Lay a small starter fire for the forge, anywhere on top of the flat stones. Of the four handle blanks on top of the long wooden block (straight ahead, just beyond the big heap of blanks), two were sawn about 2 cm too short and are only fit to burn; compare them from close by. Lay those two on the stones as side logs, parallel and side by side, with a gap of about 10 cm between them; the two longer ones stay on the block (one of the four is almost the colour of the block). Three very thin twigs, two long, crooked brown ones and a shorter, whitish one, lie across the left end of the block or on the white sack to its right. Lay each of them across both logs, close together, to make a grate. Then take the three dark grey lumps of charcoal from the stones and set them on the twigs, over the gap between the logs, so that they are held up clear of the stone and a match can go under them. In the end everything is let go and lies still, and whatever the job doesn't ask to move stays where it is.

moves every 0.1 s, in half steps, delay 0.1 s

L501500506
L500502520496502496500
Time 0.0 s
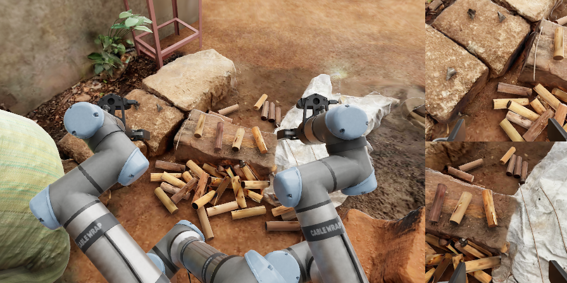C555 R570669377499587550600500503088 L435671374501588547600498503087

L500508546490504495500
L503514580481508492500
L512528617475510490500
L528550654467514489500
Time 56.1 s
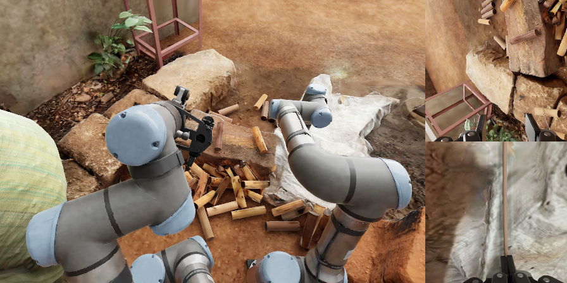C555 R597746413492596474599510504004 L480622361507568573461569440046

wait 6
R500488500
R500476500
R500464500
R500454500
R500450500
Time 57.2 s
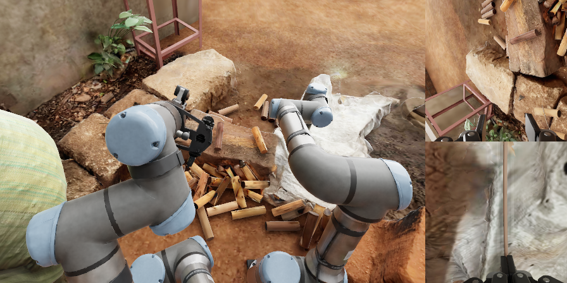C555 R597742413491596474599510504004 L480622361507568573461569440046

R500448500
R500450502
R500450502
R500450502
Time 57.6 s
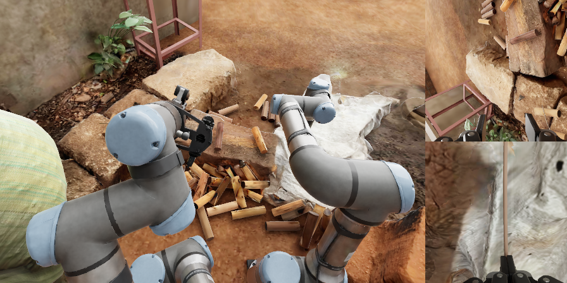C555 R597737413491596474599510504004 L480622361507568573461569440046

R500448502
R500448502
R500448502
R500458500
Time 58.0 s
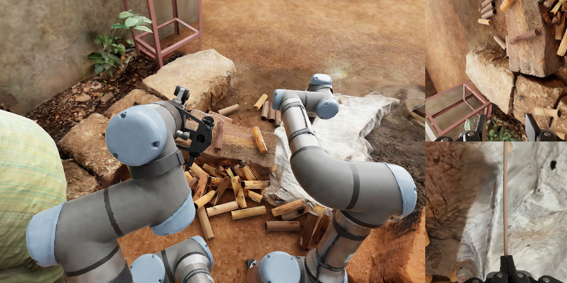C555 R597732413491596474599510504004 L480622361507568573461569440046

R500458500
R500456500
R500460500
R500470502
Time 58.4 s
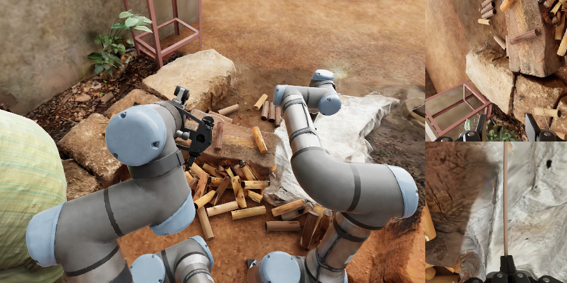C555 R597727413491596474599510504004 L480622361507568573461569440046

R500480502
R500488502
R500492502
R500494500
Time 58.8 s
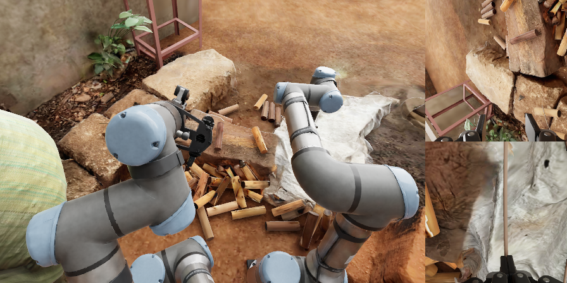C555 R597725413491596474599510504004 L480622361507568573461569440046

hold
hold
hold
hold
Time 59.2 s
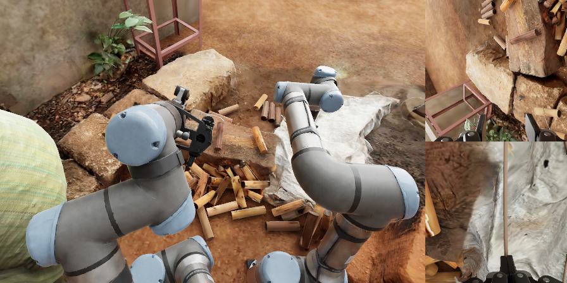C555 R597724413491596474599510504004 L480622361507568573461569440046

hold
R491500511500496500497
R467498539502488498497
R427496583506474495497
R371496632509456491497
R307494676513440489497
R330496648511448491497
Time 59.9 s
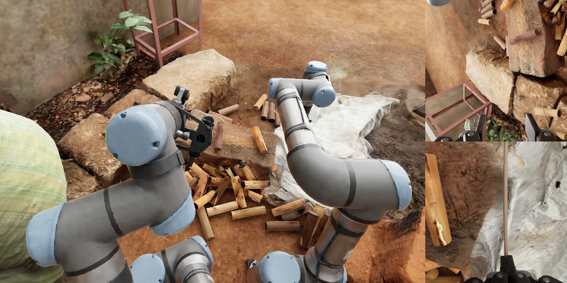C555 R587723424497597476598507517004 L480622361507568573461569440046

R274496667515438489497
R324500622511454493497
R253500640515440491497
R305502606511454493497
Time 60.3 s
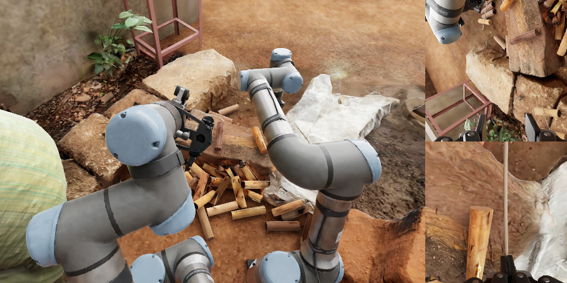C555 R563722443505598482592502539004 L480622361507568573461569440046

R222502621515438491497
R279502588511452493497
R189504592517436490497
R255506564513450493497
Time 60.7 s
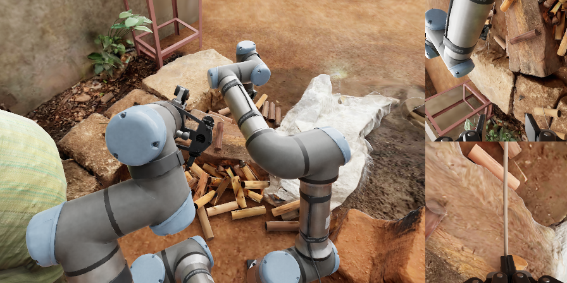C555 R534722456512599490581496559004 L480622361507568573461569440046

R166508558517434492497
R238508537514450495497
R154510521518436494497
R231510506514450495497
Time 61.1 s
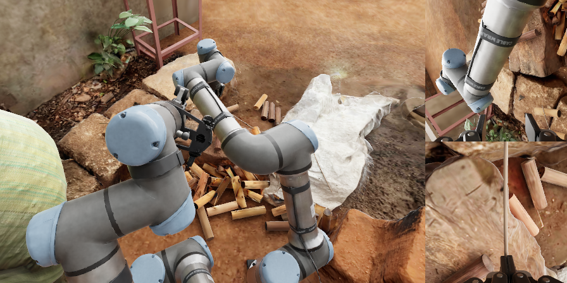C555 R499722463516599500564490576004 L480622361507568573461569440046

R299510500510464497497
R237512475514452497497
R295512476510464497497
R208514448516448497497
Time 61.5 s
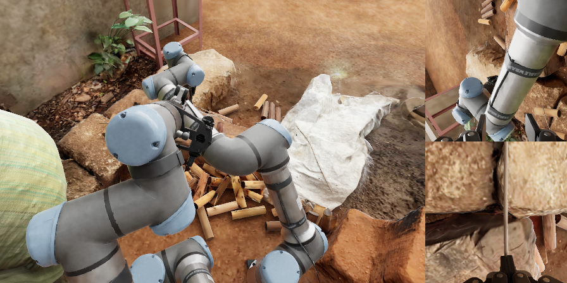C555 R469722462516598509548484586004 L480622361507568573461569440046

R269514454514458497497
R212516423516448497497
R279514435512460497497
R245516408514454499497
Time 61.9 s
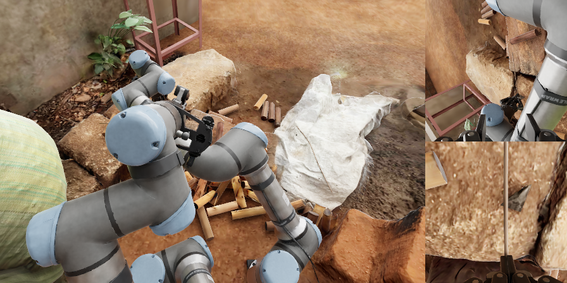C555 R437723456515597518530478593004 L480622361507568573461569440046

R311514427510466499497
R295516408512464499497
R307516405512464499497
R336514414510470499497
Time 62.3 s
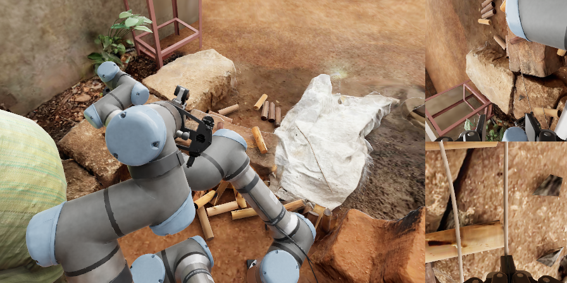C555 R413724446512596525516474595004 L480622361507568573461569440046

R382512436508478499497
R428510458504486500497
R462508477502492500497
R481508490
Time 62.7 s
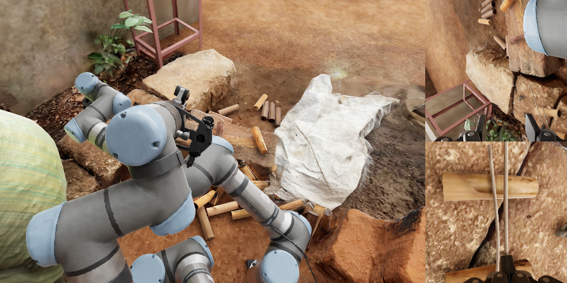C555 R399725438509595529507471595004 L480622361507568573461569440046

R490506495
R494506499
R496506500
R498506500
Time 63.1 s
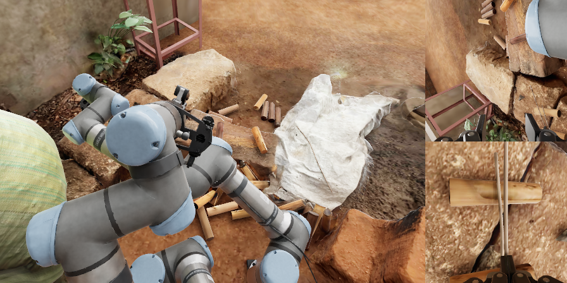C555 R398725438509595529506471595004 L480622361507568573461569440046

R498508500
R498508498
R498508500
R498508500
R498508500
R500508500
R500508498
R500506498
R500514500498506500497
R500520502498510502497
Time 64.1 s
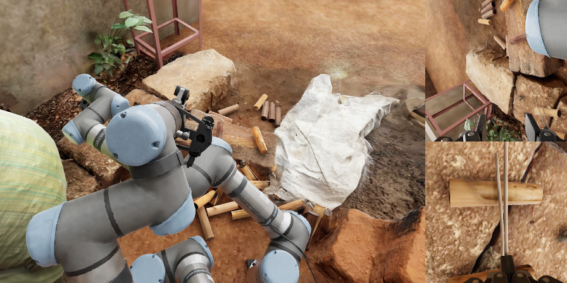C555 R398725438509595529506471595003 L480622361507568573461569440046

R500530502498512502497
R500536502498510502497
R500538502498510502497
R500536502498506502497
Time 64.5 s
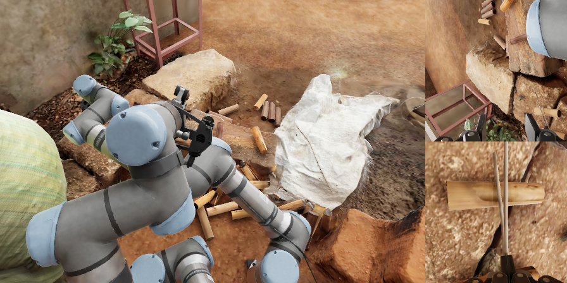C555 R398728438509596528511471595003 L480622361507568573461569440046

R500532502
R500528502
R500520502
R502514502
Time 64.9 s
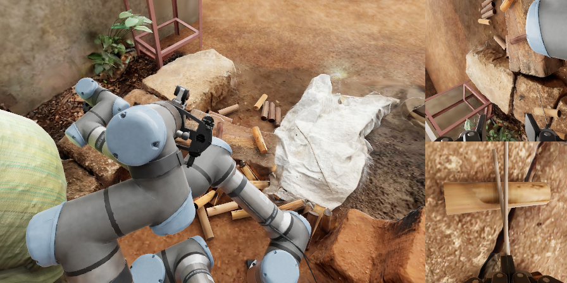C555 R397731438509596527512472595003 L480622361507568573461569440046

R502510500500502500514
R502508500500502500506
R502506500500502500506
R502506500500500498506
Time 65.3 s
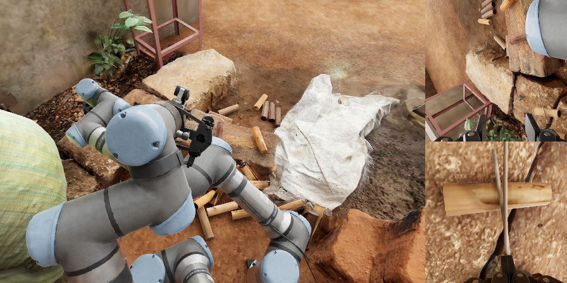C555 R398732438509596527513472595009 L480622361507568573461569440046

R502504500
hold
hold
R500504500
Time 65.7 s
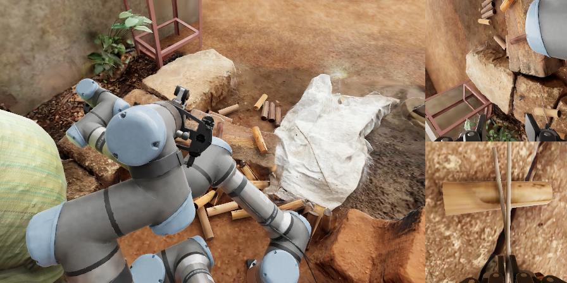C555 R398732438509596527513472595009 L480622361507568573461569440046

R500504500
R500504500
R500504500
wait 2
R500492500
R500478500
R500474500
R500464500500500500507
R500458500500500502507
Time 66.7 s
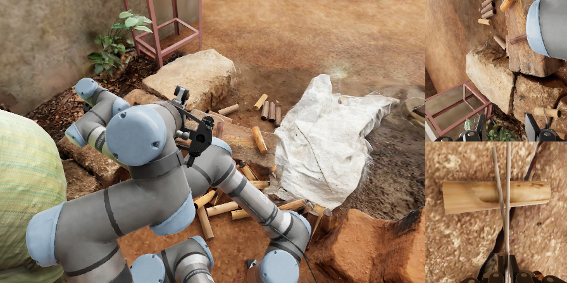C555 R398730438510596527512472595009 L480622361507568573461569440046

R500458500500500502507
R500468500500500500507
R500478500
R500488500
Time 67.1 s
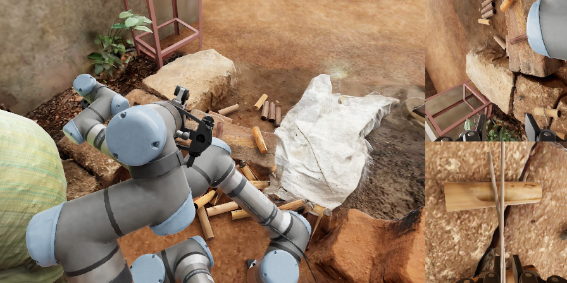C555 R398726438509596527512472595017 L480622361507568573461569440046

R500492500
R500496500
hold
hold
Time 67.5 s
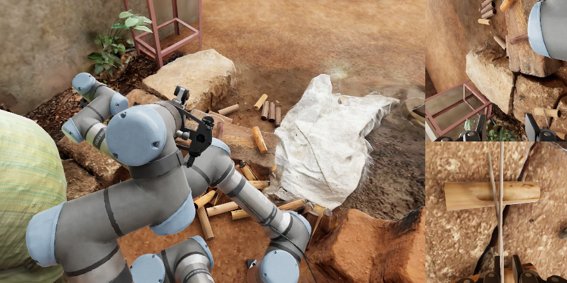C555 R398726438510596527512472595017 L480622361507568573461569440046

hold
R514498499496502502500
R550496498486502503500
R600496491474504506500
R651490481463506511500
R686492465455508514500
